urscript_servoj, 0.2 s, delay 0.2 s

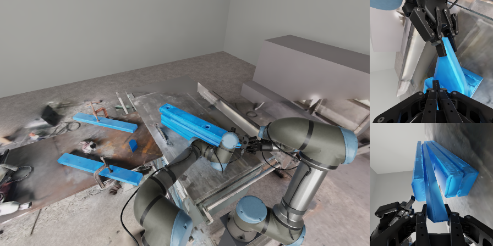R joints -142 -112 -112 -109 160 -58, 342 -625 155, 58 80 -17, -19 -8 -98, 39. L joints -153 -150 -39 -33 101 81, 389 -567 212, 48 -57 -67, -44 51 -74, 0. Camera -154 29 993, 67 -33 -66, -44 -90 0
servoj([-2.4870, -1.9555, -1.9595, -1.8973, 2.7963, -1.0157]) # right
rq_move(143) # right
servoj([-2.6670, -2.6182, -0.6833, -0.5791, 1.7669, 1.4125]) # left
rq_move(254) # left

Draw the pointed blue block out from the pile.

servoj([-2.4831, -1.9402, -1.9366, -1.9702, 2.8071, -1.0410]) # right
rq_move(245) # right
servoj([-2.6625, -2.6185, -0.6827, -0.5793, 1.7635, 1.4157]) # left
rq_move(255) # left
